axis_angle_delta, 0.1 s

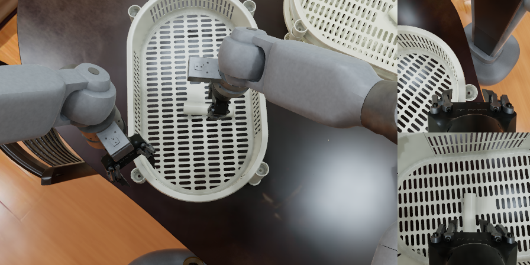R 489 -23 108, -1 19 -98, 100 2 -1, 43. L 320 116 138, -29 -25 -92, -64 77 0, 62. Camera 171 -17 1194, 23 1 -97, 6 -100 0

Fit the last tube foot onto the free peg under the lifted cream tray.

right position: 0.2 -0.1 -1.0; rotation: -0.66 -0.63 0.41 0.7; gripper: 4.4
left position: 0.0 -0.1 -0.7; rotation: 0.39 -0.80 -0.46 0.1; gripper: 6.2
